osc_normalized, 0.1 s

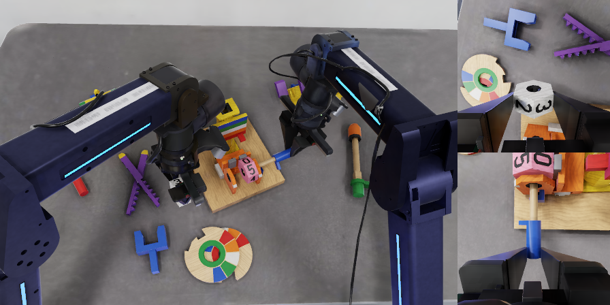R 392 -149 66, -23 17 -96, 89 43 -13, 18. L 278 80 103, -16 4 -99, 88 46 -12, 46. Camera 8 -2 700, 51 -2 -86, 0 -100 2

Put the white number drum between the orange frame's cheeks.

[0.000, 0.000, 0.000, 0.000, 0.000, 0.000, 1.00, 0.022, -0.020, 0.008, 0.065, -0.086, -0.013, 1.00]
